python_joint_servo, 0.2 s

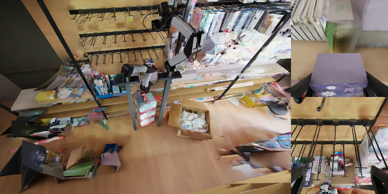R joints 24 53 66 -49 20 13, 274 -132 806, 83 -1 -55, 0 -100 2, 98. L joints -54 209 95 63 -41 -42, 283 -8 84, 80 1 -60, 3 -100 2, 67. Camera -742 163 1234, 59 -11 -80, -18 -98 0
right.servo_j([0.414, 0.924, 1.145, -0.849, 0.343, 0.224])
right.gripper.move(0.098)
left.servo_j([-0.936, 3.656, 1.659, 1.091, -0.712, -0.725])
left.gripper.move(0.067)

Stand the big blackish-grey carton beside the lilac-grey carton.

left.servo_j([-0.920, 3.662, 1.677, 1.084, -0.755, -0.708])
left.gripper.move(0.062)
